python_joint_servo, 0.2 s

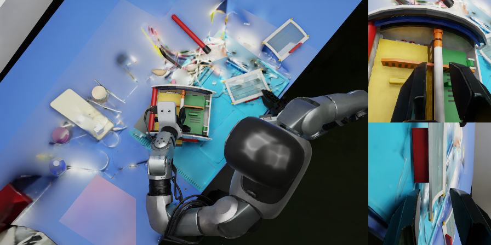R joints 32 -47 50 -30 -19 46 -58, 81 -238 26, 84 -32 -43, 34 -30 89, 28. L joints -59 43 -46 -10 -72 49 -5, 274 -41 97, 22 -78 -59, -86 -44 27, 22. Camera 130 154 1206, 10 -15 -98, -84 -55 0
right.servo_j([0.554, -0.818, 0.866, -0.526, -0.329, 0.808, -1.004])
right.gripper.move(0.028)
left.servo_j([-1.027, 0.748, -0.808, -0.178, -1.263, 0.853, -0.079])
left.gripper.move(0.022)

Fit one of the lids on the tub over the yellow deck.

right.servo_j([0.553, -0.819, 0.856, -0.529, -0.318, 0.810, -0.999])
right.gripper.move(0.027)
left.gripper.move(0.023)
